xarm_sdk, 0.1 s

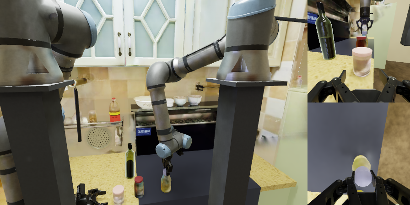R 398 -172 137, 0 0 -100, -99 -12 0, 43. L 338 210 51, 24 -95 -22, -97 -25 0, 87. Camera -435 53 815, 96 -16 -23, -16 -99 0
right.set_servo_cartesian([397.8, -172.3, 136.8, 179.8, -0.2, -83.1])
right.set_gripper_position(417)
left.set_servo_cartesian([337.8, 209.9, 50.9, 179.7, -77.4, -75.3])
left.set_gripper_position(843)

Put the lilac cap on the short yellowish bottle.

right.set_servo_cartesian([397.6, -172.3, 136.1, 179.8, -0.2, -83.1])
right.set_gripper_position(105)
left.set_servo_cartesian([337.9, 209.9, 50.9, 179.7, -77.4, -75.2])
left.set_gripper_position(822)
